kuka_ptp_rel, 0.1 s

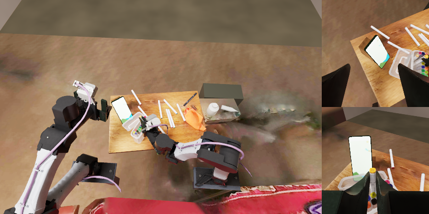R joints 73 102 36 70 37 0, 231 79 171, 81 58 7, 58 -81 -5, 9. L joints -13 40 54 -38 5 2, 239 243 284, 87 -28 -40, -31 -95 0, 83. Camera -116 -26 954, 47 2 -88, 5 -100 1

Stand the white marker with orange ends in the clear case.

R: PTP_REL {A1 0.01, A2 0.46, A3 -0.24, A4 0.63, A5 0.01, A6 0.00}
R: GRIP(0.0)
L: GRIP(83.7)
